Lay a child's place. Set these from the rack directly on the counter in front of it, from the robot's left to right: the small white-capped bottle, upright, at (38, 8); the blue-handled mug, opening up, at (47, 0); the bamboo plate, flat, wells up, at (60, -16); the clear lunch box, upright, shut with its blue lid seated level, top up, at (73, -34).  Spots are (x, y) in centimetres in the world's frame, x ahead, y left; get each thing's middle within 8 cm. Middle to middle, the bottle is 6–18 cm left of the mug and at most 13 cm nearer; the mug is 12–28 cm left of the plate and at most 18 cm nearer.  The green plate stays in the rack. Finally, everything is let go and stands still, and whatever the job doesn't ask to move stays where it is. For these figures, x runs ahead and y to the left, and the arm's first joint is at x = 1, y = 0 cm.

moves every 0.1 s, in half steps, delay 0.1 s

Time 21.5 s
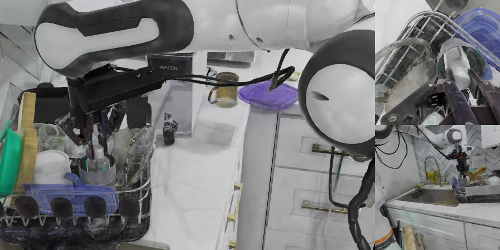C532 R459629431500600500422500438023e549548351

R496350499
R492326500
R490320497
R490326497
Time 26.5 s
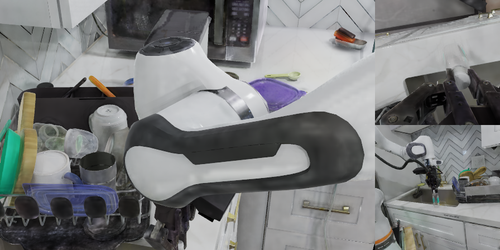C532 R496643383503600503456504410023e581546304

R499514504505500505533
R499512504505500505533
R499510504505500505533
R502510501503500503524
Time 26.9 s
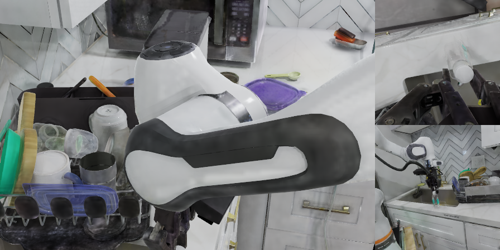C532 R496644384502600503456504410042e580546304

R502506499501500502514
R503502497502500501505
R503498497
R501496496
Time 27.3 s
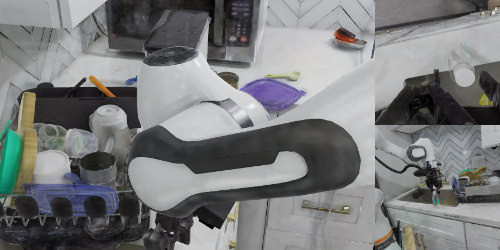C532 R496645384501600504456504410056e580546304

R501496498
hold
hold
hold
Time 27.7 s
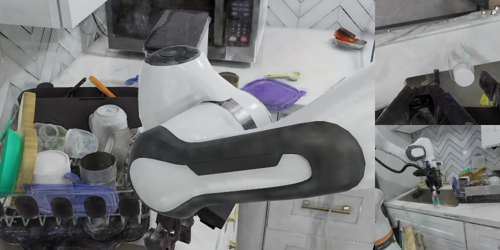C532 R496645384501600505456505410056e581546303

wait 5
R500486500500500500505
R500472500500500500505
R494440507499496502513
R487408511499492504510
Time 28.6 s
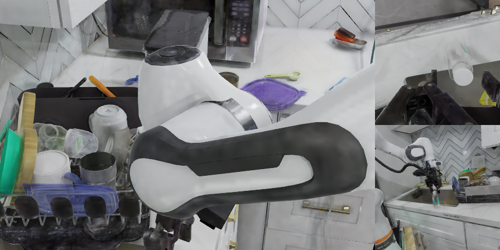C532 R496643384501600505456505410064e582546303

R459398536497474510513
R433400560498458516505
R409412580494446521509
R392424594492440523505
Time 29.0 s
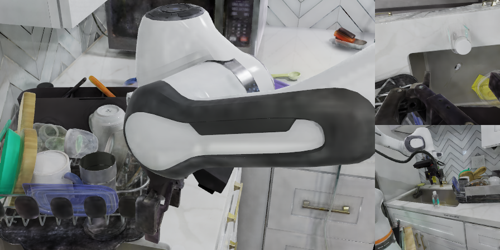C532 R488628390491599507471504404077e582546306

R377442604490438522511
R368454614492440523506
R360474620492446521505
R356486625495452519500
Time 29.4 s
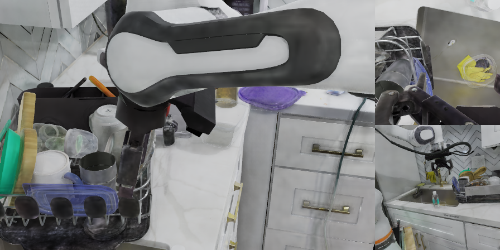C532 R473619403478597500500500400088e574543320

R355504629496460515500
R354514633496464513500
R356522634497468512500
R358526634497470512500
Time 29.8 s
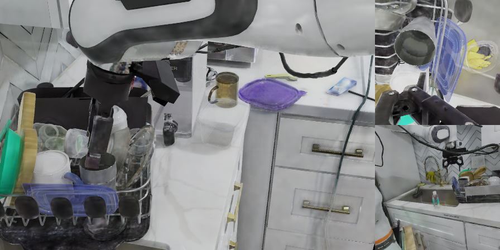C532 R457618416471596495517500401088e561543335

R377542611496476507500
R397556585496480505500
R429556553495486503500
R452548530496492501500
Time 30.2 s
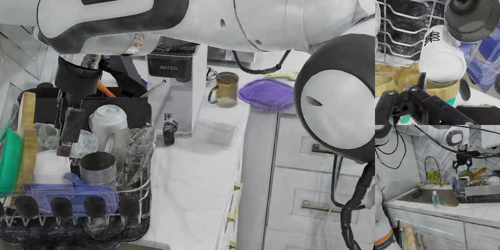C532 R440626430468594491528501404088e547548351

R472526519
R483510516
R487502515
R491500516
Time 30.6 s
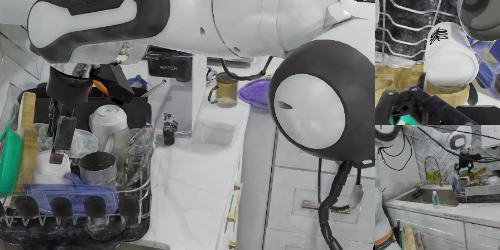C532 R437629431468594490529500404088e543551354

R492504514
R494506513
R497508512
R498506508
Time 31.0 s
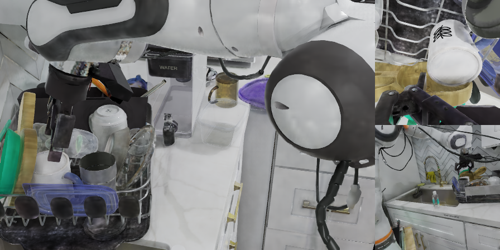C532 R436629432467594490530500405088e542551355

hold
hold
R503496497
R504496495
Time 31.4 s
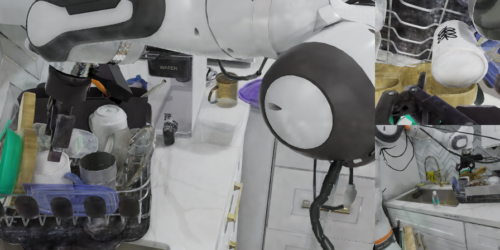C532 R435629433467594490530500405088e541552356

R504498495
R504498495
R503498497
R503498497
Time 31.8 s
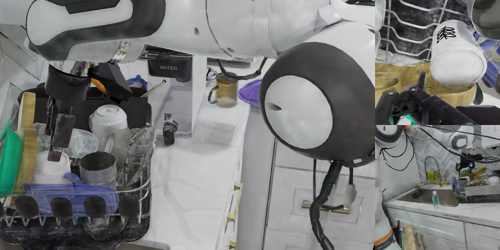C532 R436629433468594489530499405088e541552356

R503498497
R503498497
R499512496
R494526492
R490536491
R486546492
R484550498
R481550501
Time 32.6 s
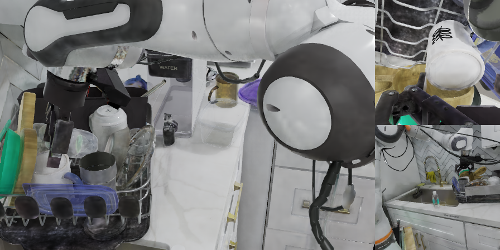C532 R435633431469594488531498405088e540552356

R482546503
R482542503
R486530504
R489522503
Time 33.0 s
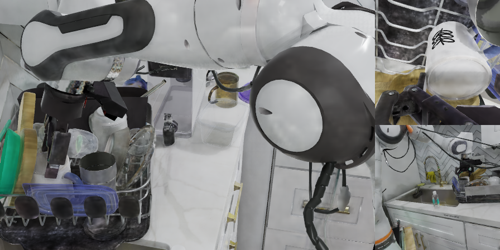C532 R433638431469594488530497405088e539553357

R491514504
R493512504
R493510504
R493510504
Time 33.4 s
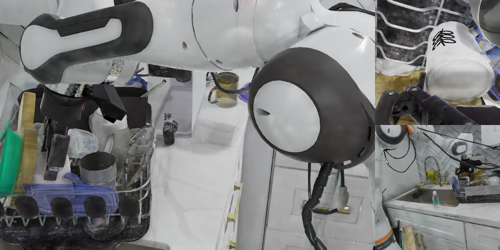C532 R433638431469594488530498405088e539553357

R495510503503500503460
R496508501501500502460
R498504499502500501460
R500504500500500500460
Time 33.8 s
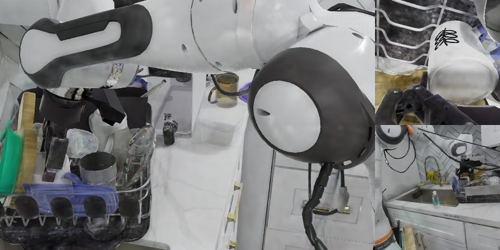C532 R432639431468594489530500405082e539553357

R502504499500500500460
R502504499500500500460
R502504499
R502504499
R504504499
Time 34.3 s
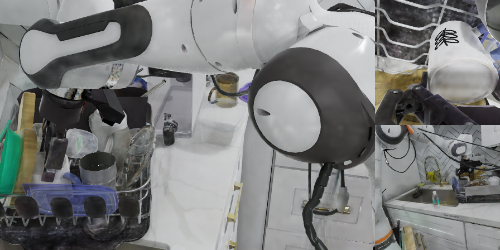C532 R432639431467594490530500405082e539553357

R504504499
R504504499
R504504499
R504504499
R502504499
R502504499
R502504499
R502504499
R502504499
R502504499
R502504499
R502504499
R502504499
R502504499
R502496501
R502486501501504498490
R503476505501510498490
R506468508501518498490
R507458512501524498490
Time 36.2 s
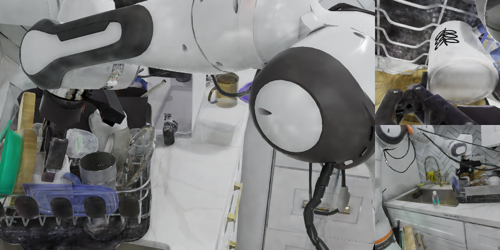C532 R432639431467594490529500404082e539553357

R510448515501528498490
R513442518501532498490
R515436521502536499490
R518440526502546499490
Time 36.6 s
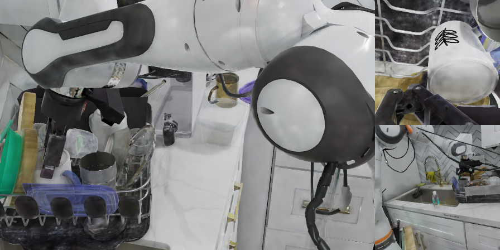C532 R433637434466594493516498401082e540553356

R521444527502554499490
R523450527502560499490
R525454530504564499490
R526452532505560497490
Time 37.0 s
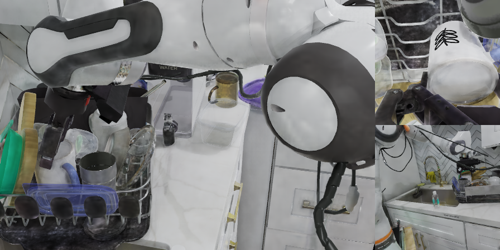C532 R435634437465594501490497401082e542551354

R528448535505556497490
R524424532505542497490
R518400526506530500490
R511370520506518500490
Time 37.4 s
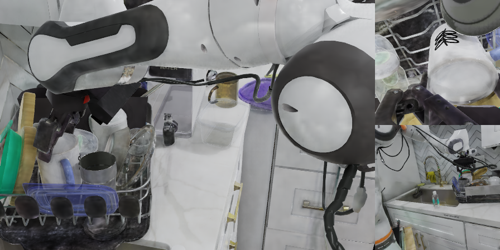C532 R437631439467594507472498404082e544550352

R504346507504510499490
R507332498502500499490
R512328493500492500490
R544358490497490510490
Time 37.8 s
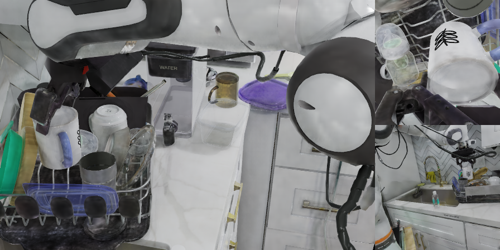C532 R438613439466594510470499404082e548547349

R574390488495488519490
R619432482487486532490
R656462471485486539490
R679478462482486547490
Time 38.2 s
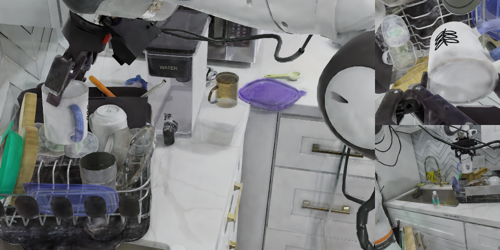C532 R449603439454589502478491403082e556544343

R685482451483488551490
R681480441483488553490
R674478435482486555490
R662478436482484557490
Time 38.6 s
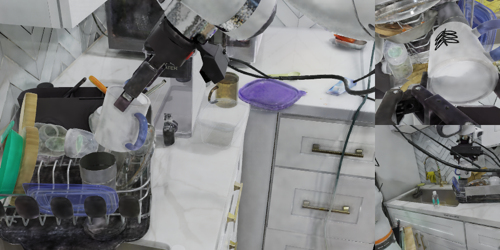C532 R478607436434574492486477404082e571542334

R650480441484484558490
R624502450484484556490
R603524459487484554490
R573558469487486552490
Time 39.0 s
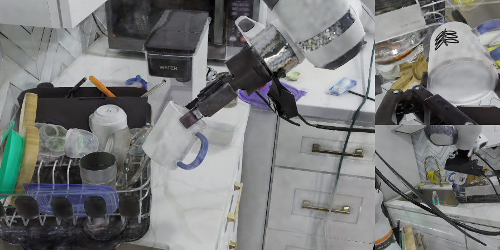C532 R501613428418554481500467406082e580542331

R551586481486486548490
R526610495489488540490
R510624507491488533490
R493614519496490522490
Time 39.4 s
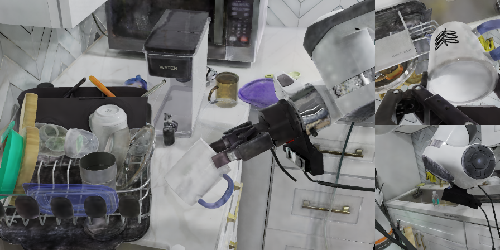C532 R509632423409534475511461408082e576543340

R480602526498490514490
R478564527500492508490
R479528529502492507490
R483490531502492507490
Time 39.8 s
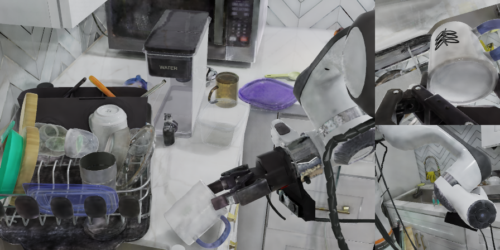C532 R508653422408531474512460409082e565546355

R485464531504492507490
R490458528504494507490
R490458526502494507490
R491460524502494507490
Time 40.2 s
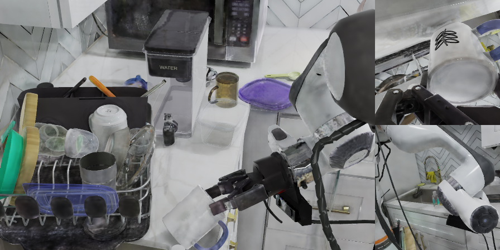C532 R507653423408530474513460409082e562547358

R491458524502494507490
R492464521501494504490
R496474515
R498486508
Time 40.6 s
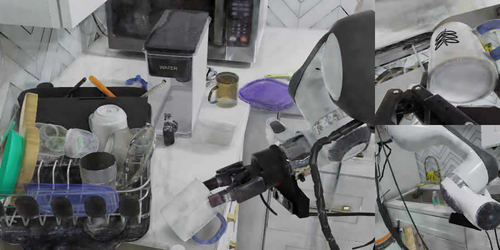C532 R506649425408529472516462409082e562548358

R499494502
hold
hold
hold
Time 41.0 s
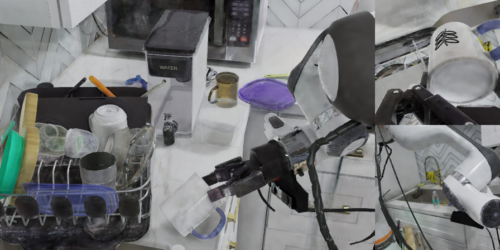C532 R506648426408528471517462409082e561548359

hold
hold
R501510498
R501520498
R505532497
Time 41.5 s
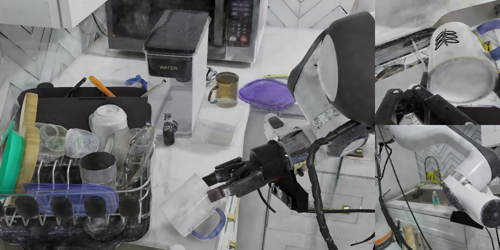C532 R506649426409528471516461410082e561548359

R509542496
R520542497
R529540500505500504490
R533538501505502505490
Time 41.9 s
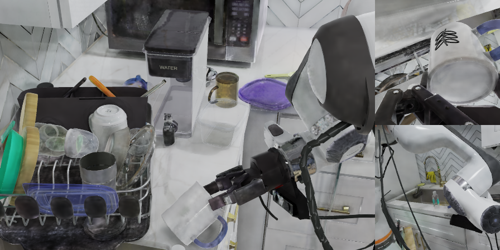C532 R507654425409529470517459410082e559550362

R535544502507502504490
R528554497506502502490
R521564491506500500490
R513568489507500498490
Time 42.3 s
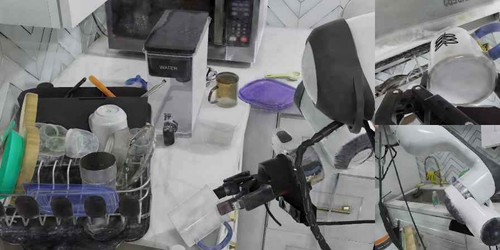C532 R511656425408526470517459410082e558551365

R508568488507500498490
R503556490506500500490
R502542492506502500490
R499532496506502500514
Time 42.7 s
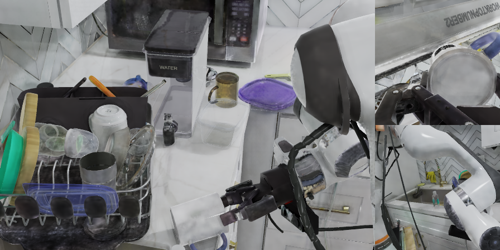C532 R512661423409527470517459410082e556553368

R501524498506502500506
R501522498506502500506
R501520498506502500500
R501520498506502500500
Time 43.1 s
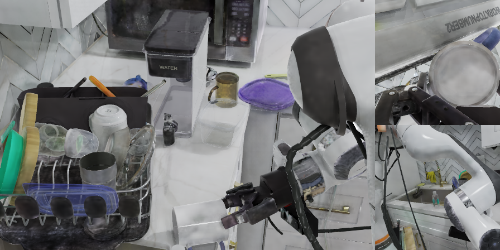C532 R512663423409528470518460410087e556554369

R502514499
R502510501
hold
hold
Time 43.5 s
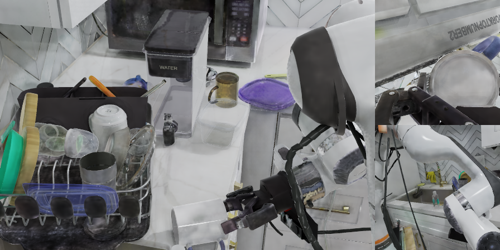C532 R512665423409528471517462409087e556554369

hold
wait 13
R498498499505498495500
R496498499513496489500
R493498496530490473500
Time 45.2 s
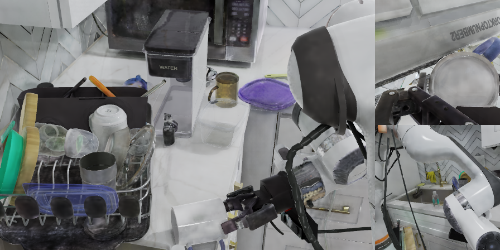C532 R512665424409530472516463408087e556552367

R489496488547482459500
R485490481557476447500
R482482476564474443500
R480478474557478437500
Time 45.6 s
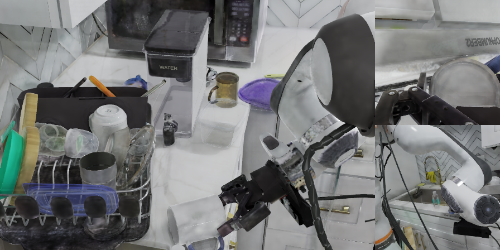C532 R510668426424560476519485403087e562547355

R483482472548482433500
R485490471538488425500
R489498474530494417500
R491508479525500413500
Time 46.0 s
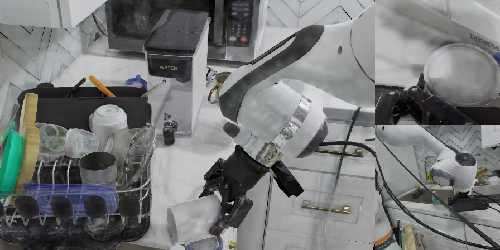C532 R507665424456589488525500403087e570542340

R494514484523502411500
R503520490520504416500
R509520498518506422500
R515520506511508439500
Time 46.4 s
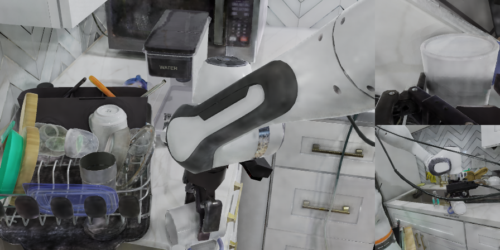C532 R504665421492600501527503404087e569542335

R519520514505508452500
R522518517499508466500
R524516517496506478500
R525514515494506484500
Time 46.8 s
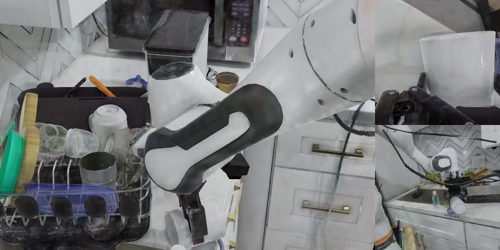C532 R503666420511599506526503404087e564542337

R524514511496506486500
R523512508496504486500
R521512506496504486500
R515512506497504489500
